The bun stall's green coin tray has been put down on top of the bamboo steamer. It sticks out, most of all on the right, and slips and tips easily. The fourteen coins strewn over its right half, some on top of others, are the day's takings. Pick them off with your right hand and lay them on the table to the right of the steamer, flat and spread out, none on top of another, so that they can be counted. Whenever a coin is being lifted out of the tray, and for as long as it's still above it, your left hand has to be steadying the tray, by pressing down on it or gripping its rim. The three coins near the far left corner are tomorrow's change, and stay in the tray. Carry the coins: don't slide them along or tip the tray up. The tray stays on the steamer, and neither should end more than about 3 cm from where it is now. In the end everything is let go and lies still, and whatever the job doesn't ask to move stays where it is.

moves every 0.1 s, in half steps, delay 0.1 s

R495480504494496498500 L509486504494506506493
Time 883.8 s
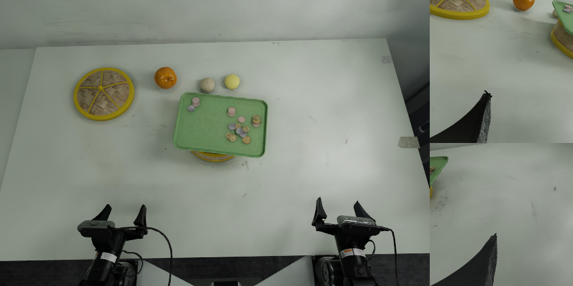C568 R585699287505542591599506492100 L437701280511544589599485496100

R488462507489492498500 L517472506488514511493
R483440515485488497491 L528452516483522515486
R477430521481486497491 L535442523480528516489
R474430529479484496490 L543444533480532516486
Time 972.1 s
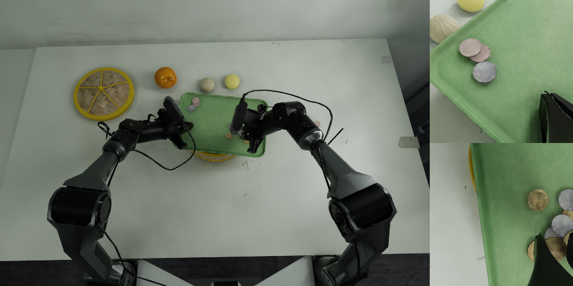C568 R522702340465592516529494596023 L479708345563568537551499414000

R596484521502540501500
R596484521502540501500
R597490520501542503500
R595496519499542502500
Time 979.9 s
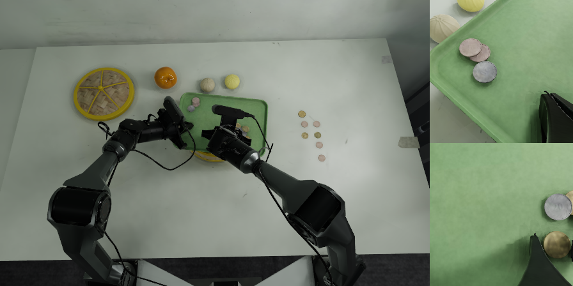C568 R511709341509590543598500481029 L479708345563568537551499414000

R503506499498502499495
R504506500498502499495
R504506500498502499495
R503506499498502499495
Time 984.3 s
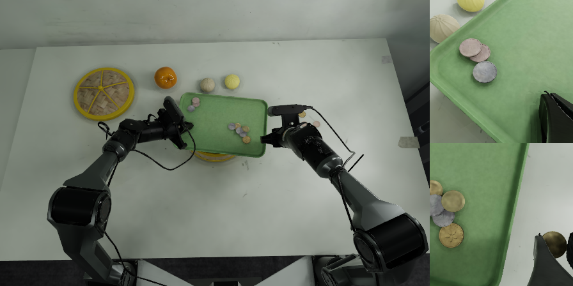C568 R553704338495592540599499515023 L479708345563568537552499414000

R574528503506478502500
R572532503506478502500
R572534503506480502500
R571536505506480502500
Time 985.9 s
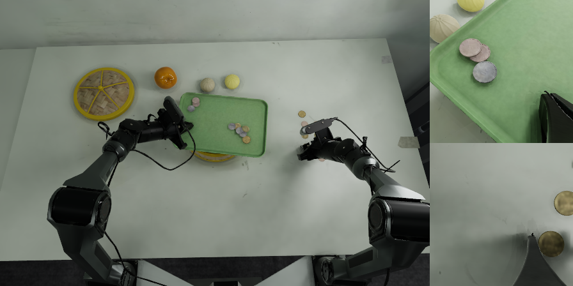C568 R576725338482590539591500541035 L479708345563568537552499414000

R507502500
R507502500
R506470499
R503436499
R484408502502492501500
R466396504502480501500
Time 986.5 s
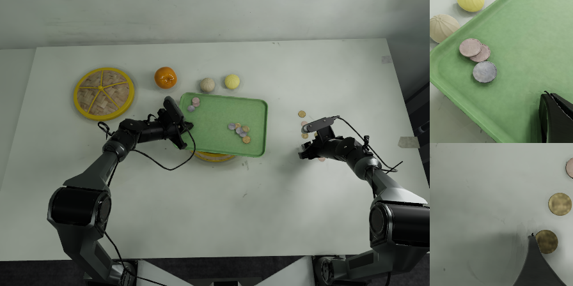C568 R576719338482590539591500541035 L479708345563568537552499414000

R441404507502466501500
R424414508502460501500
R419428507502458501500
R422438507503458499500
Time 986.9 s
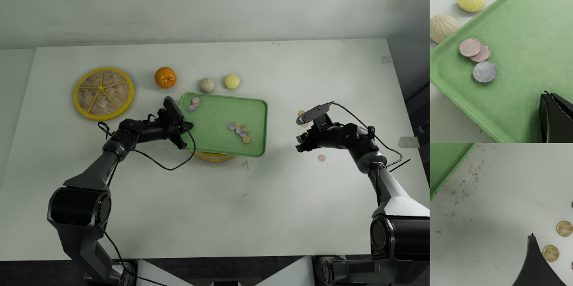C568 R564705341473590535581502558035 L479708345563568537552499414000

R424448508503458499500
R422460509501460498500
R420474510500460500500
R418482509500460500500
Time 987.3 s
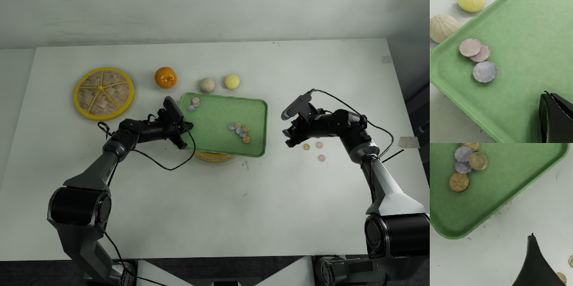C568 R550697343465589530566500576035 L479708345563568537552499414000

R416488508500460500500
R413490510500462500500
R410490511499464502500
R410490511501464503500
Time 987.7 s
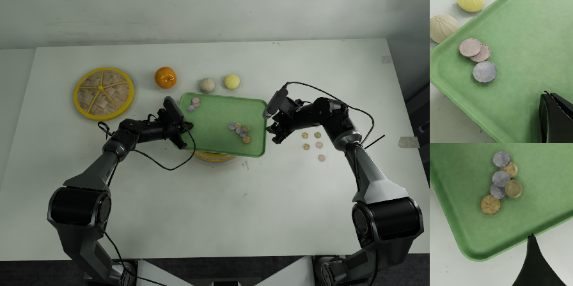C568 R536696345460589522547499588035 L479708345563568537552499414000

R413490510501462503500
R414490509501462503500
R440492504498474503500
R447496501498478503500
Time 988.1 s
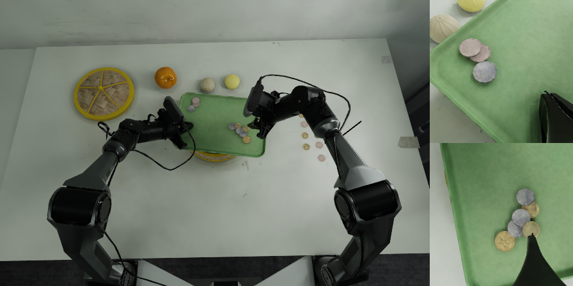C568 R522695347456588514529499596035 L479708345563568537552499414000

R450498504499478502500
R456496502499480502500
R463506498499486502500
R473514497499490502500
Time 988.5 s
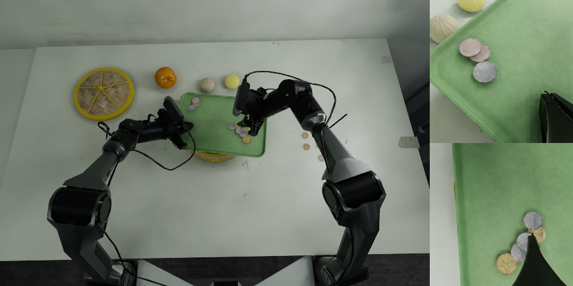C568 R515696348454588509519499598035 L479708345563568537552499414000

R478516498499494502500
R478514500501494503500
R483506504
R488504504
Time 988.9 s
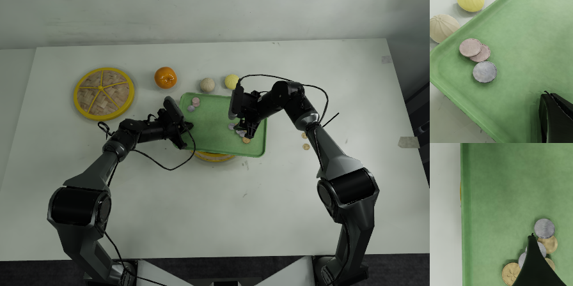C568 R513700347454589506515501599035 L479708345563568537552499414000

R491506503
R491510503
R491514499
R493512500
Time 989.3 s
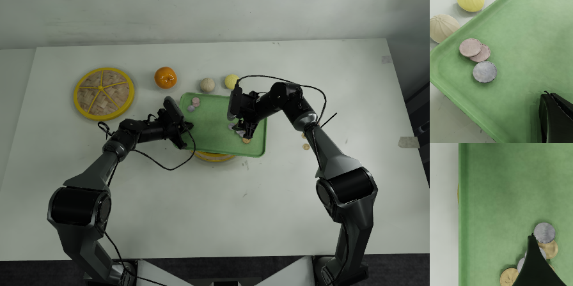C568 R512701347454588507514500599035 L479708345563568537552499414000

R494506498
R496502500
R496500500
R496500500
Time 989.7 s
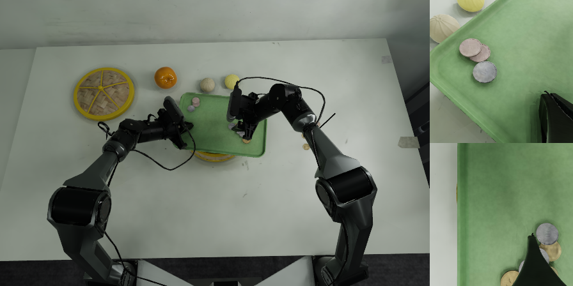C568 R512702347454588507514500599035 L479708345563568538552499414000

R494498501
R496498500
R496498500
R496498500
R496498500
R494498501
R496498500
R496498500
R496498500
R488514504
R481528507
R481536507
R485536505
R492530502
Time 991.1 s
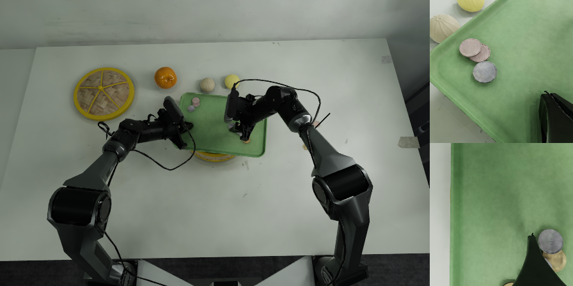C568 R510707348454588507514500599035 L479708345563568538552499414000

R493524503
R494512501501502503495
R494506501499502502495
R497506501499502502495
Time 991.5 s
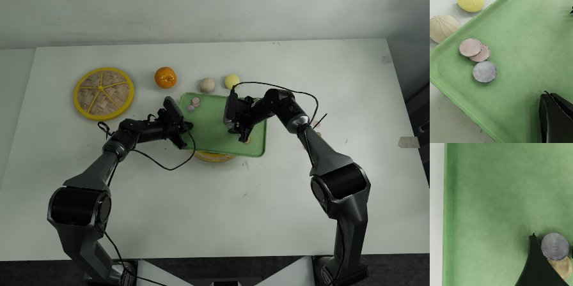C568 R509709348453588507514500599031 L479708345563568538552499414000

R498506499500502500495
R498506499500502500495
R498506499500502500495
R500506500498502499495
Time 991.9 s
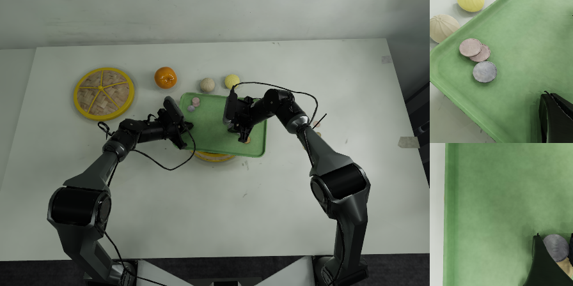C568 R509709348453588507514500599024 L479708345563568538552499414000

R500506500498502499495
R500480500500500500495
R500456500502500501495
R501438498502500501508
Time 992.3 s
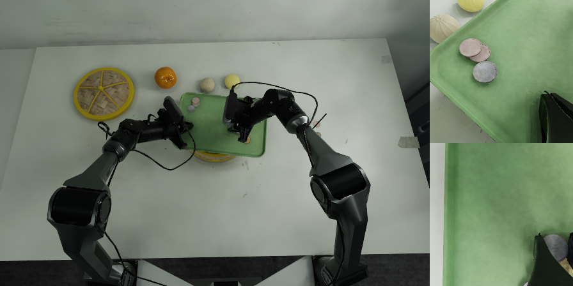C568 R509708348453588508514499599023 L479708345563568538552499414000

R502426497503500502500
R504446498
R503474499500502500500
R504496500
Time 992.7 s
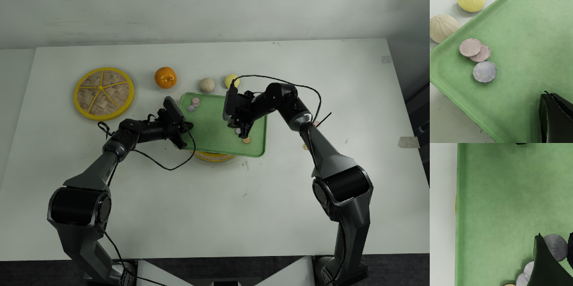C568 R508701348452587508513499599023 L479708345563568538552499414000

R504504500
R504510500497502498500
R506512499
R506510499
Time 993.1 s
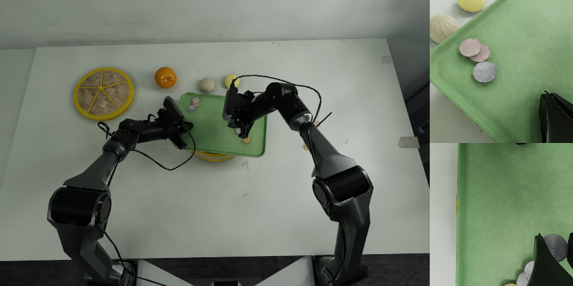C568 R508701348452588507513499599023 L479708345563568538552499414000

R506504499
R506504499
R504504498
R504502498
R504502500
R504502500
R504502500
R503502499
R504502500
R503500499
hold
R531498489498510499500
R560496481500516500500
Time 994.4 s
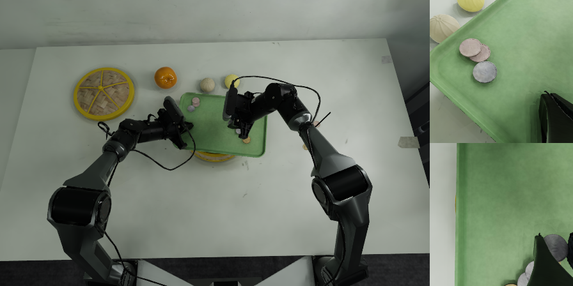C568 R509703347453588506514501599023 L479708345563568538552499414000

R571492482500518500500
R580482487503522502500
R581480485505522503500
R582480484505522503500
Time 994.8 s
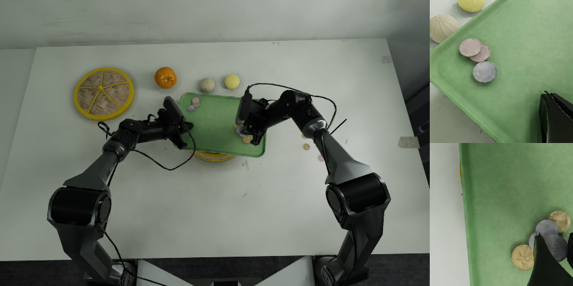C568 R522703342455589509524502597023 L479708345563568538552499414000

R583482482505522503500
R583482482505522503500
R583484482505522503500
R583492482505524503500
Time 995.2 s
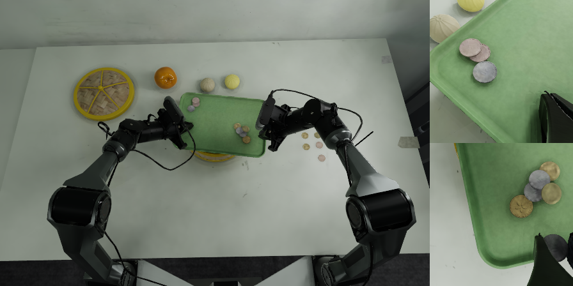C568 R536701338456589515535502594023 L479708345563568538552499414000

R583502482506524502500
R581508481506524502500
R578516482506522502500
R577524483503522502500
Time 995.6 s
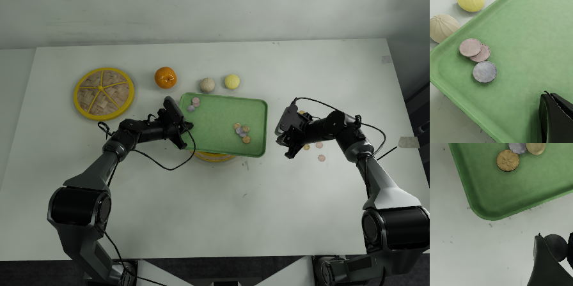C568 R550704334459589521547501589023 L479708345563568538552499414000

R574530486503522502500
R572534484504524500500
R572536484506524502500
R571536486506522502500
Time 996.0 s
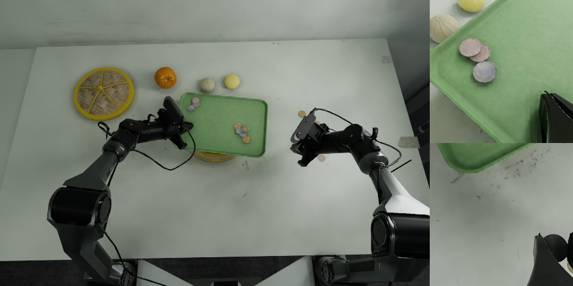C568 R562711331461589525557502582023 L479708345563568538552499414000

R564534489506520502500
R559532490504518500500
R547534494504516500500
R537536495503514499500
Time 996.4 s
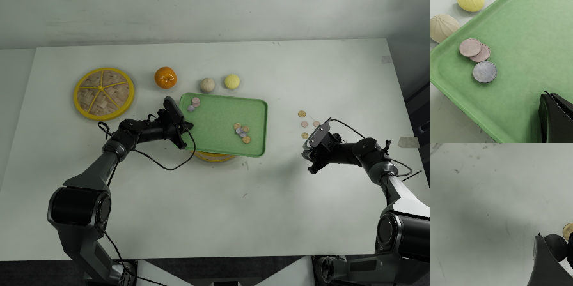C568 R572717328463588531564500577023 L479708345563568538552499414000

R525542497503510499500
R517544499
R512536500
R507530500
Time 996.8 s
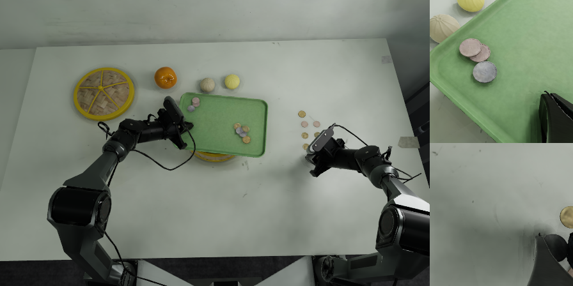C568 R575723328465588533567499574023 L479708345563568538552499414000

R504518500499502502514
R504510500499502502512
R506504499499502502506
R504502500
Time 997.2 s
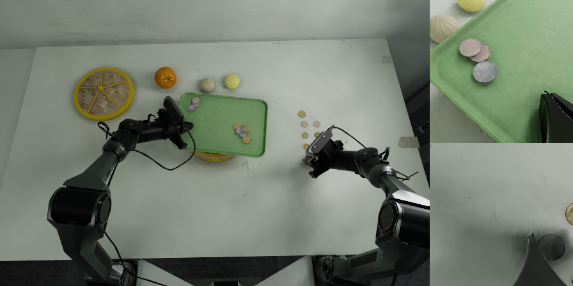C568 R575725328465588533567499575035 L479708345563568538552499414000

hold
hold
R500466500
R498434499
R474400507498510499500
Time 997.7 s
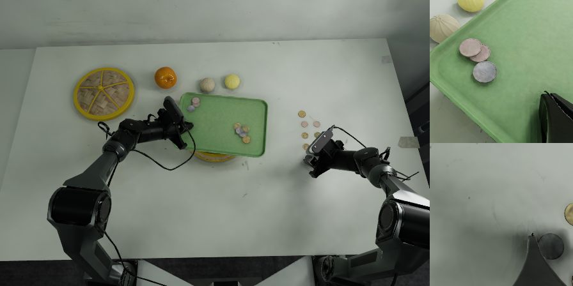C568 R575722328464588533567500574035 L479708345563568538552499414000

R451386514495516497500
R430398519491520496500
R423414519489524495500
R423434519489524495500
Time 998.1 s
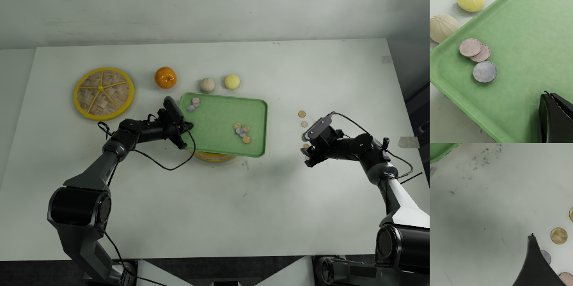C568 R566706332470590532574500568035 L479708345563568538552499414000

R428444520492524495500
R429452521493522496500
R430464524493522496500
R426476526492522495500
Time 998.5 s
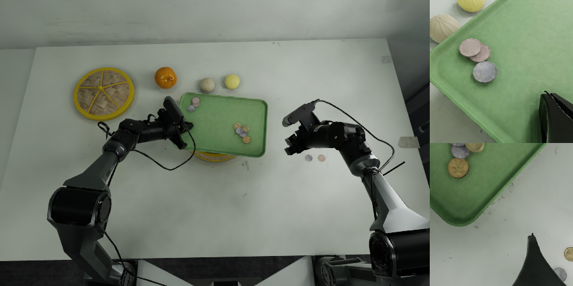C568 R553698336475592531581502559035 L479708345563568538552499414000

R426484526492520495500
R424488525492520495500
R423490527492522495500
R423490527492522495500
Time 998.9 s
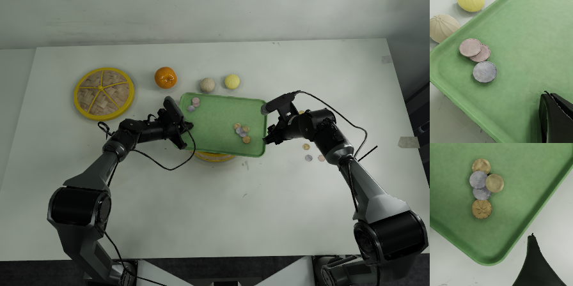C568 R540696341481594529587502550035 L479708345563568538552499414000

R429492525494520494500
R438492522494518494500
R456494517496514495500
R467504510498510496500
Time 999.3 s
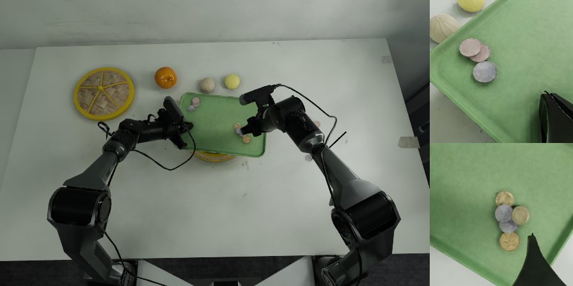C568 R529696345487596526591501541035 L479708345563568538552499414000

R475514505499508497500
R478516505499506497500
R481514504
R487504506
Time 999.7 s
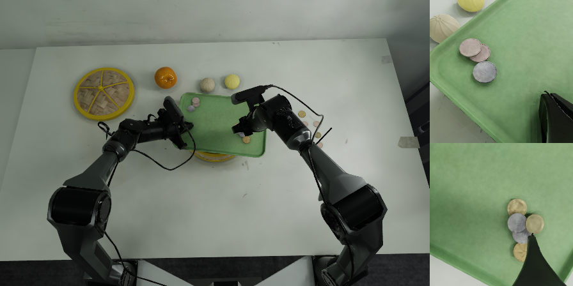C568 R525699345489596525592501538035 L479708345563568538552499414000

R492504505
R495506504
R495510504
R494514501
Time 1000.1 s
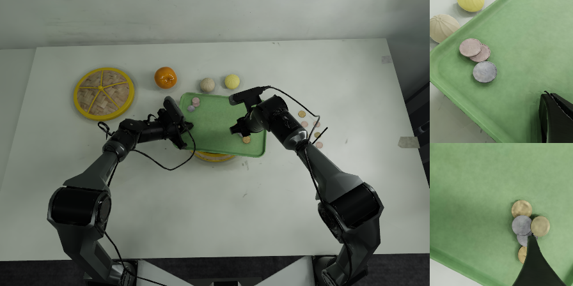C568 R525700345489596525593501538035 L479708345563568538552499414000

R496516500
R497510501
R498504503
R498500503
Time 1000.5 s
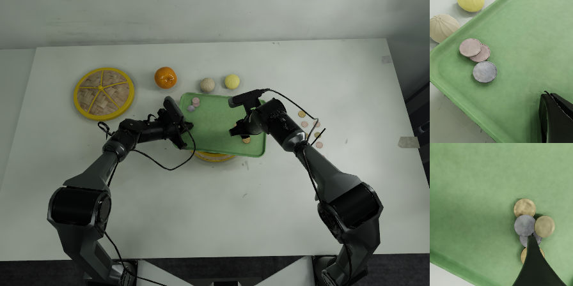C568 R524702344489596525593501538035 L479708345563568538552499414000

R498500503
R498500503
R498500503
R498500503
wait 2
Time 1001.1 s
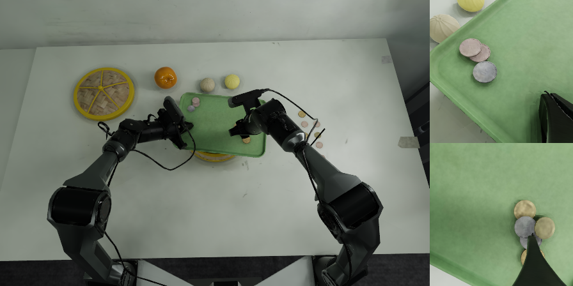C568 R524702345489596526593500538035 L479708345563568538552499414000

hold
hold
hold
R496514507
R491528513
